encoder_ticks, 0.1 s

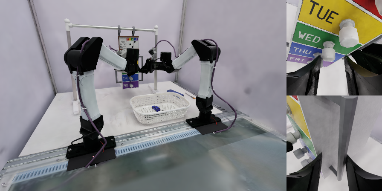R joints 19 95 54 40 -30 2, 433 -69 230, 66 75 -1, 75 -66 -3, 39. L joints -49 90 61 18 -42 -38, 383 16 241, 98 -11 -15, -2 -86 50, 40. Camera -499 243 456, 86 -30 -40, -33 -94 0
2260,3124,2661,2507,1701,2066,39,1489,3076,2738,2256,1573,1615,40

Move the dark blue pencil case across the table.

2254,3120,2660,2512,1727,2059,40,1446,2996,2655,2230,1545,1599,40
